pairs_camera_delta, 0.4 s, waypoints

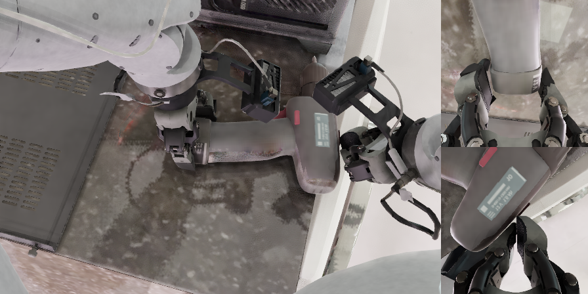R 163 10 818, -41 2 91, 76 -55 35, 0. L -39 -8 816, 13 49 86, -8 87 -48, 58. Camera 734, 7 -48 -87

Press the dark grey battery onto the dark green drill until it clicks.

R: position x=+4 y=+0 z=-2 | L: position x=-1 y=+1 z=-1 rotation rx=-0.2 ry=+0.0 rz=+0.1 grip=-41
